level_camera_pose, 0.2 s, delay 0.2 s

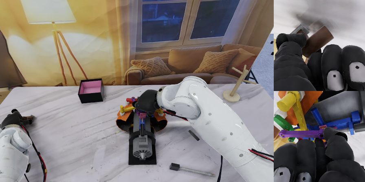R 25 524 410, -6 100 -1, 48 2 -88, 11, tips -50 -118 188, -39 -137 194, -50 -116 104, -25 -109 113, -14 -106 108. L -585 663 478, 6 67 74, -95 -19 25, 24, tips -18 119 208, -7 141 206, -23 116 122, -2 109 119, 11 106 111. Camera 703, -1 70 71, 100 2 0
R506631352494600499548502412011t500500500i500500500m500500500r500500500l500500500 L354666369506567574405481525024t500500500i500500500m500500500r500500500l500500500

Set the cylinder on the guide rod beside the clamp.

R507631352496600499548501412028t496504501i495491506 L359654368512567573410476537000
